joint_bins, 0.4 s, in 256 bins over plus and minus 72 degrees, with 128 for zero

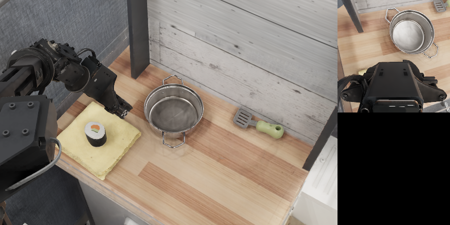R joints 39 9 29 -39 49 77, 285 140 65, 42 -24 -88, -25 -96 14, 28. Camera 0 -150 615, 47 32 -82, 56 -83 0

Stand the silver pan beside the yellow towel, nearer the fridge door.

112 138 107 165 137 71 133
